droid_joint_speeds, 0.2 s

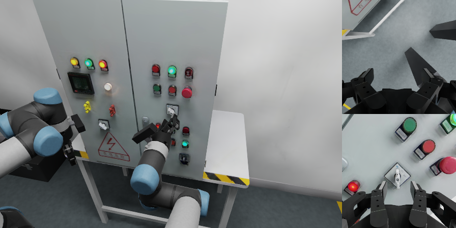R joints -183 -108 142 -212 -89 -44, 446 -134 443, 100 -3 -3, -1 -72 69, 42. L joints -204 -117 117 -88 -90 18, 320 252 291, -3 0 -100, -68 -74 2, 85. Camera -175 -277 965, 77 17 -61, 21 -98 -1

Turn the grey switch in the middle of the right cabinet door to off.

[-0.10, 0.07, 0.01, -0.19, 0.22, -0.09, 0.50, 0.00, 0.00, 0.00, 0.00, 0.00, 0.00, 0.00]
